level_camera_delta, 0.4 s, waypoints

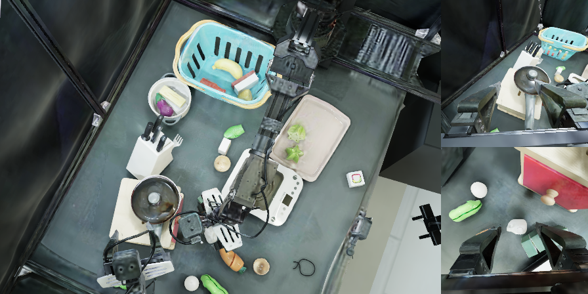R -26 1195 107, -37 89 -25, -39 9 92, 62. L -189 1030 96, -19 37 91, 98 -3 22, 62. Camera 1250, 0 96 27, 100 0 0

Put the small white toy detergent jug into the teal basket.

R500498497496500501500 L500500500500500500500
